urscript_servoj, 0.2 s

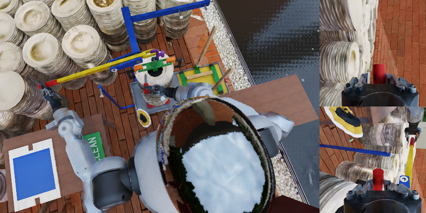R joints -61 47 -6 135 -63 5 -39, 351 37 630, 53 69 -49, 19 46 87, 24. L joints 76 -65 -49 -98 -125 -8 -3, 526 539 613, 93 35 -9, 6 12 99, 38. Camera 50 58 1474, 22 -6 -97, -28 -96 0
servoj([-1.0691, 0.8185, -0.1073, 2.3524, -1.1078, 0.0788, -0.6850]) # right
rq_move(196) # right
servoj([1.3248, -1.1387, -0.8561, -1.7159, -2.1746, -0.1311, -0.0505]) # left
rq_move(162) # left

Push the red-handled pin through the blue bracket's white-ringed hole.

servoj([-1.0005, 0.9147, -0.1782, 2.3165, -1.1605, 0.1119, -0.7095]) # right
rq_move(255) # right
servoj([1.3258, -1.1767, -0.8338, -1.6847, -2.1645, -0.1332, -0.0864]) # left
rq_move(173) # left
